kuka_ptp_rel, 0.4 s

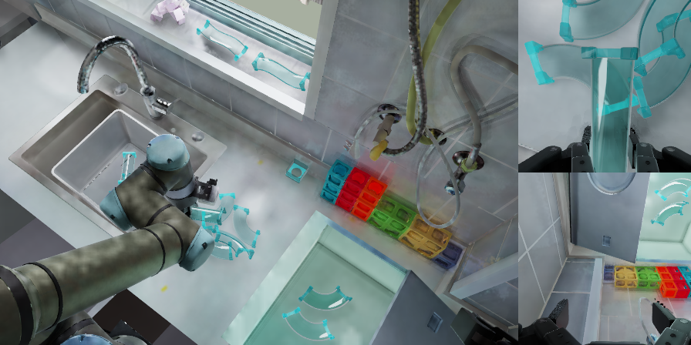R joints 44 -126 109 -96 -71 -42, 377 -285 628, 48 -3 -87, 1 100 -3, 88. L joints 85 -88 137 -140 -90 -115, 379 315 229, 0 0 -100, -93 -36 0, 37. Camera 166 -47 1156, 39 27 -88, 56 -83 0

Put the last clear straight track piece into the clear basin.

L: PTP_REL {A1 0.00, A2 -6.23, A3 -3.56, A4 9.84, A5 0.00, A6 0.00}
L: GRIP(0.4)
